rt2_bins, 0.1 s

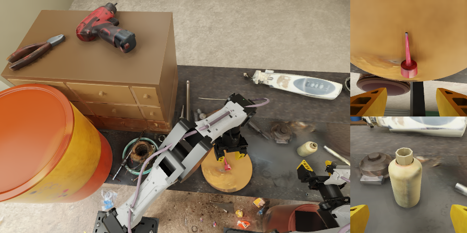R 283 -439 63, 95 8 -29, 8 -100 -2, 78. L 270 -124 77, -46 -10 -88, 24 -97 -1, 49. Camera 69 8 811, 43 11 -89, 12 -99 -7

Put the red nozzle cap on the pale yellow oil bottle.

0 132 129 125 127 128 128 44 126 129 124 129 129 130 125
